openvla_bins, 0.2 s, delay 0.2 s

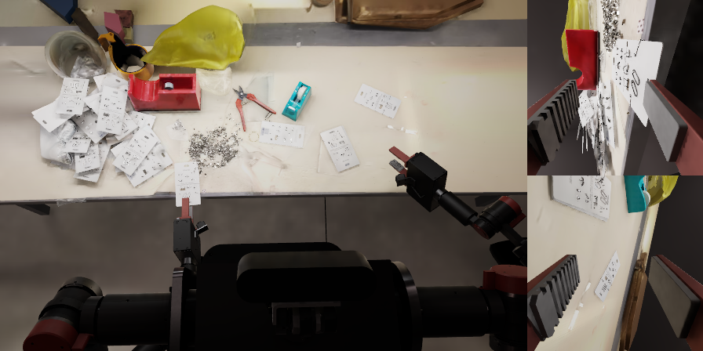R 362 -49 1146, -50 -59 63, -23 -61 -76, 47. L -215 88 1174, -10 -85 52, 6 52 85, 44. Camera 1187, 0 -30 -95

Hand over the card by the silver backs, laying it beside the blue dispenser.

128 128 128 128 128 128 175 125 119 141 128 127 127 128
